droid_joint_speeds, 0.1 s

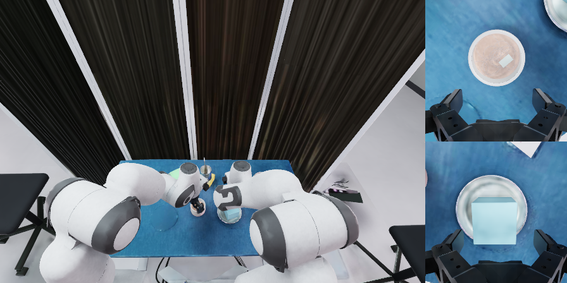R joints 7 -5 2 -156 0 152 -52, 395 -183 109, 1 0 -100, 28 -96 0, 85. L joints -1 5 -28 -148 5 152 -35, 390 31 98, 0 0 -100, -68 -74 0, 85. Camera -112 -38 1089, 70 -3 -71, -2 -100 3

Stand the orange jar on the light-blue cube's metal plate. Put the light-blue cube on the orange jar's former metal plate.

[-0.01, 0.00, 0.00, 0.00, 0.00, 0.00, 0.00, 0.00, 0.01, 0.01, -0.01, 0.01, 0.00, -0.01, -0.01, 0.00]
